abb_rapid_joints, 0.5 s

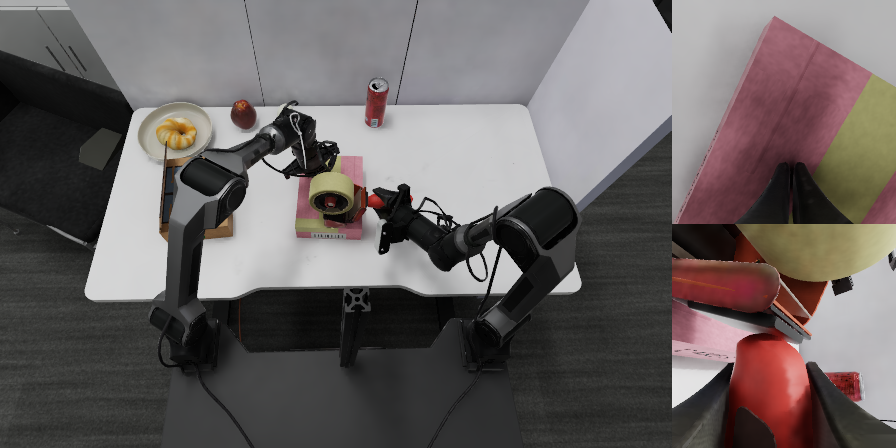R joints 38 97 -17 -1 -58 -74, 289 -89 131, 75 57 -33, 43 -5 90, 33. L joints -33 124 -95 -3 54 -54, 396 57 73, 11 -15 -98, 42 -89 18, 0. Camera -187 14 934, 46 -1 -89, 0 -100 1
T_ROB_R: MoveAbsJ [37.5,97.2,-16.7,-0.5,-57.8,-74.0], vmax, fine, tool0;
T_ROB_R: g_MoveTo 33.2;
T_ROB_L: MoveAbsJ [-33.1,123.6,-94.5,-2.6,54.1,-54.3], vmax, fine, tool0;
T_ROB_L: g_MoveTo 0.0;

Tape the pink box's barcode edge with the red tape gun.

T_ROB_R: MoveAbsJ [11.4,93.5,-8.8,-29.5,-61.7,-69.1], vmax, fine, tool0;
T_ROB_R: g_MoveTo 0.0;
T_ROB_L: MoveAbsJ [-33.3,124.7,-94.4,-2.5,54.0,-54.5], vmax, fine, tool0;
